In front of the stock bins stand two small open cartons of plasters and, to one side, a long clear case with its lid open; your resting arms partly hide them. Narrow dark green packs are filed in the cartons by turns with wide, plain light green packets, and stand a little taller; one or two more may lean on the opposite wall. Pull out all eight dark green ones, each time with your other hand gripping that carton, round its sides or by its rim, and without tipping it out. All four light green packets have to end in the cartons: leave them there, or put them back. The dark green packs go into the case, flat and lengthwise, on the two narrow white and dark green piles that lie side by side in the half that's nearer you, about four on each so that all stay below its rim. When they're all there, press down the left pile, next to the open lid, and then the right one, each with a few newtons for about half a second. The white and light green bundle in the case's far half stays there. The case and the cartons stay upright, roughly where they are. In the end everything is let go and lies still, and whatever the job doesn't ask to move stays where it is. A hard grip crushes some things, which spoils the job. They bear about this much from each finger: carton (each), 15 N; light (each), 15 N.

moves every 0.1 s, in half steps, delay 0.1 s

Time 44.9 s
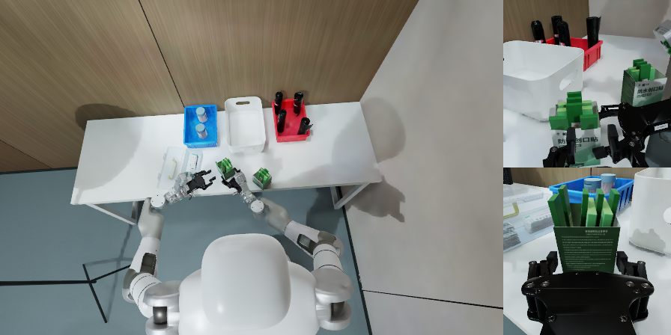C566 R470807381444525579419500442071e567757286 L456784371581513557558501418034e403753257

R487496513
R489498514
R490498513
R492498509
R493496503
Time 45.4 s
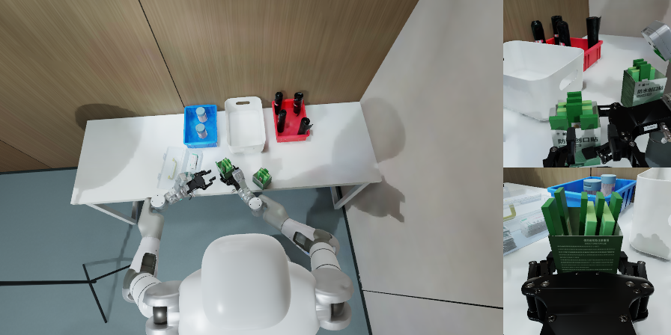C566 R468807384444525579419500442071e563756288 L456784371581513557558501418034e403753257

R497496501
hold
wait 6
R500500500501500498495 L513504510
R499502502501500498495 L525508520
R499500502500500500494 L532508524504502498500
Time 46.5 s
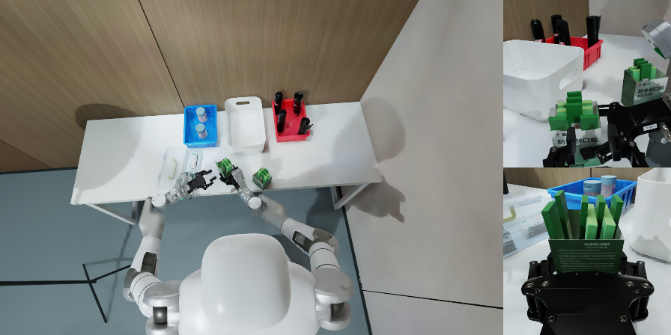C566 R468806384444525579419500442069e563756288 L457785372581514557558501418034e404753258

R498500499500500500494 L527508521
R498500499500500500494 L521508515
R500500500500500500495 L516506512501500498500
R500500500500500500495 L513506513
R500500500500500500507 L513506510
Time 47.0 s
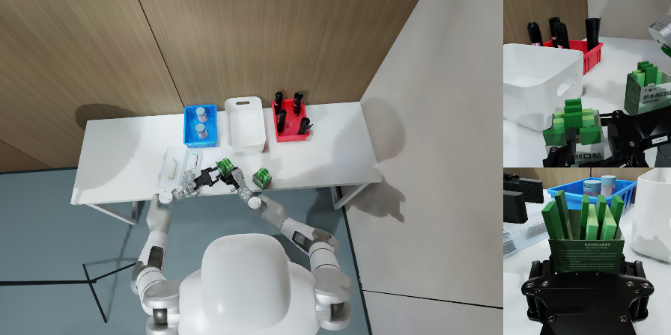C566 R467806384444525579419500442066e563756288 L463787376581511557557502418034e409755263

L511504509
L511506509501500498500
L511506509
L509504505
L503500502
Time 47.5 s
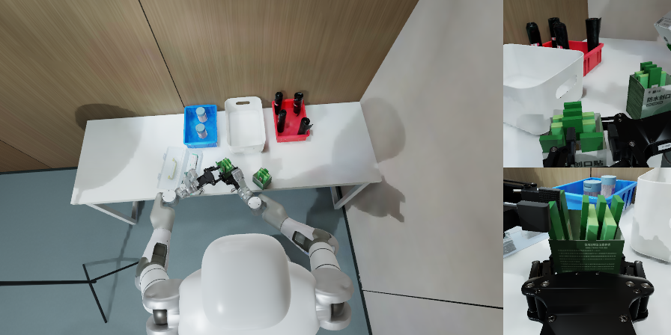C566 R467806384444525579419500442066e563756288 L466789379582510557557501418034e412755266

hold
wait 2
L501502503500498500492
L502502504501498498492
L502500501501500498484
L500500500498500499484
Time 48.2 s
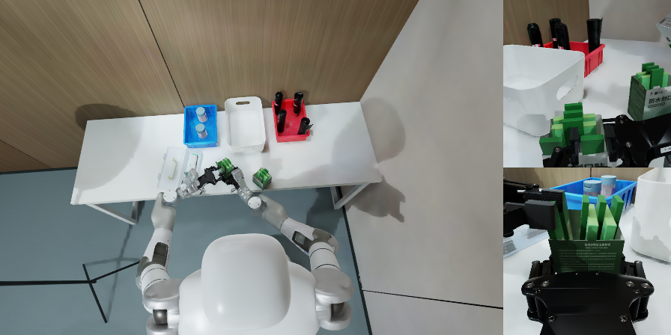C566 R467806384444525579419500442066e563756288 L466789379581510557557502418024e411755266

L496466500500500500486
L495434497500500500492
L487404494502498501492
L486390492502500501492
L486384492
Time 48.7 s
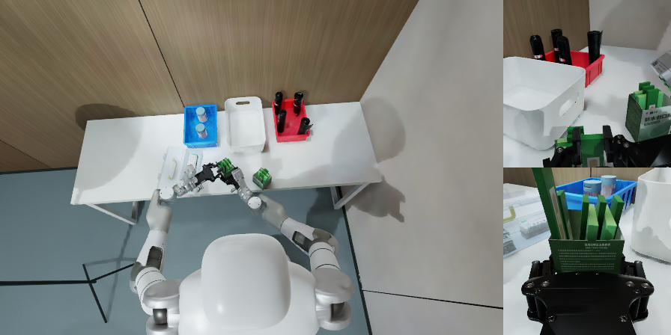C566 R467806384444525579419500442066e563756288 L466775378581510557557501418023e407754263

L488386493
L491434495
L494478499
hold
hold
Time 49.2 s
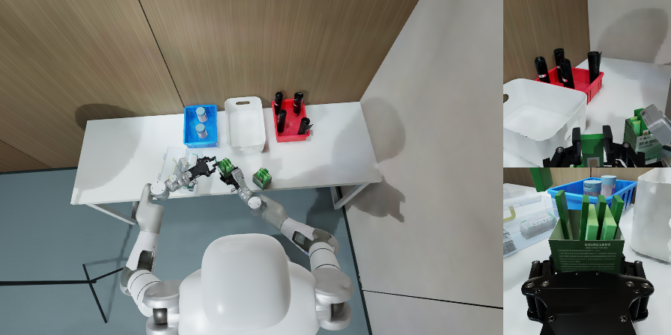C566 R467806384444525579419501442066e563756288 L464758377582510557557502418023e400750260

L471504506493492507509
L443510512488486516500
L432516515486482519500
L437520515485482521500
L443522512483482520500
L446524512482480522500
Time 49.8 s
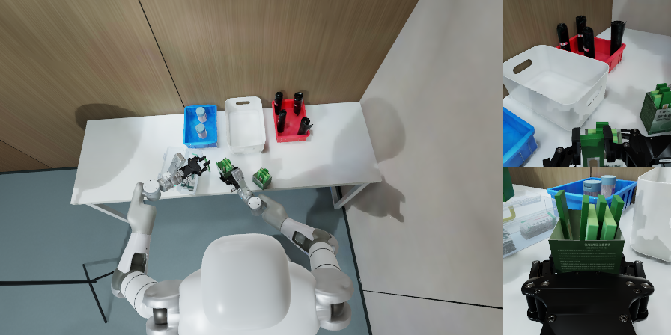C566 R467806384444525579419501442066e563756288 L449764381569532565569500427023e395746258

L451526512480480521500
L456528511479480520500
L462530509479480520500
L464530509477480519500
L467532508475480518500
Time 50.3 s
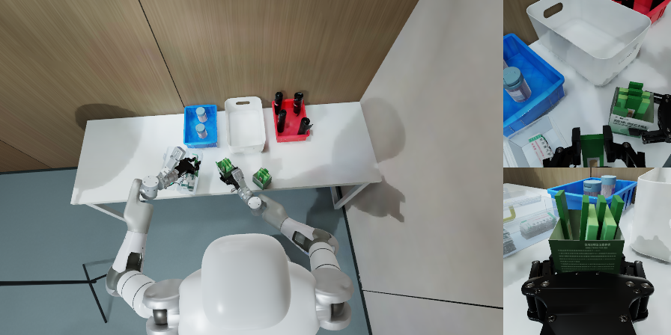C566 R467806384444525579419501442066e563756288 L438772383550555568580500441024e393743260

L471532508476480516500
L476532509474480515500
L479534508473480514500
L483532508473480514500
L486534508471478513500
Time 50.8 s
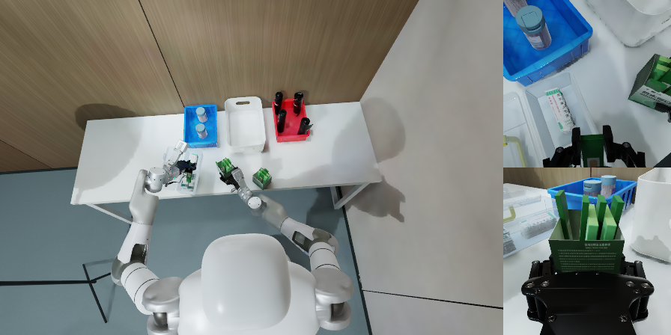C566 R467806384444525579419501442066e563756288 L429783384525578557591501459024e397740270

L489532507472480511500
L493532507471480508500e481422561
L474532505468478513500
L471532506467476515500e505410573
L475530506467478512500e526416577
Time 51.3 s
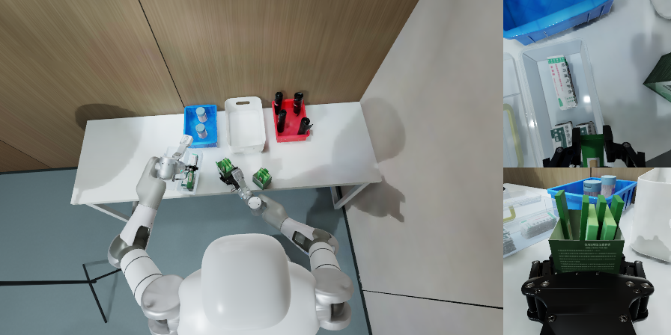C566 R467806384444525579419501442066e563756288 L428793384512592538597498475024e399731282

L482528510469480512500
L489528510476486509500
L496530507485494505500
L497528505489498503500
L499522502490498501500e537482527
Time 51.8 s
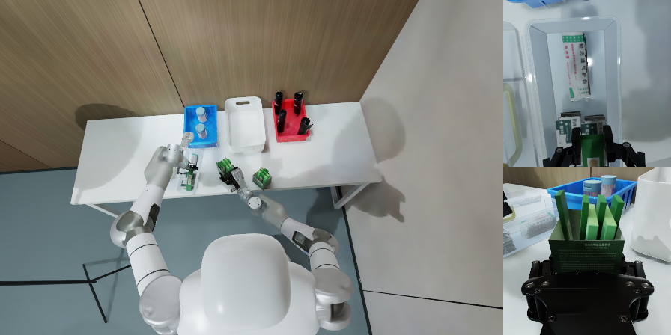C566 R467806384444525579419500442066e563756288 L425803385503599516599499488024e409718298

L500514504
L499512506
L500516504
L501516503
L501516503
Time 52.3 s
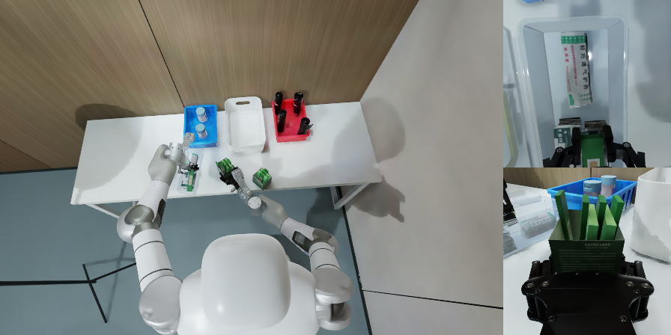C566 R467806384444525579419500442066e563756288 L425806386502599515599500489024e415716301

L502518501e515490509
L500512500e509488508
L492500502
hold
hold
